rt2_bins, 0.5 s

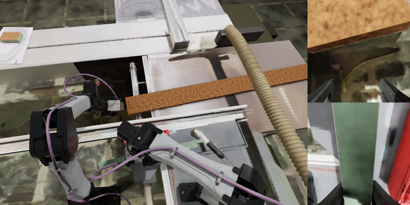R 156 -17 126, -6 -7 -100, 99 14 -7, 27. L 421 154 -7, 19 -58 -79, -97 0 -23, 53. Camera 93 -6 760, 42 -5 -91, -6 -100 3

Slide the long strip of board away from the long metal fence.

0 127 129 96 128 127 128 255 134 130 130 102 84 110 35
